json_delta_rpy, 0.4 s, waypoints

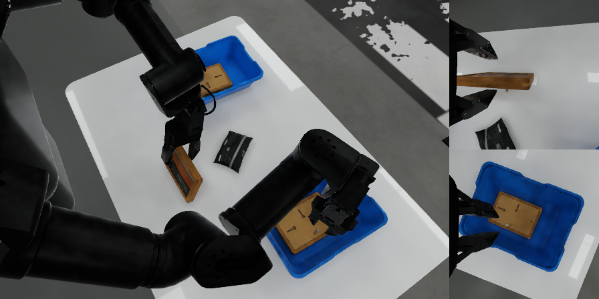R 528 -371 134, 8 3 -100, 36 -93 0, 31. L 299 -10 104, -26 -9 -96, 96 2 -26, 64. Camera 203 -455 934, 24 43 -87, 87 -50 -1

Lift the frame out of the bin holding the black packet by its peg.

{"right": {"position": {"x": 1.2, "y": -0.2, "z": -1.4}, "rotation": {"roll": 0.4, "pitch": -0.4, "yaw": 3.2}}, "left": {"position": {"x": 4.3, "y": -0.1, "z": 15.6}, "grip": 0.65}}
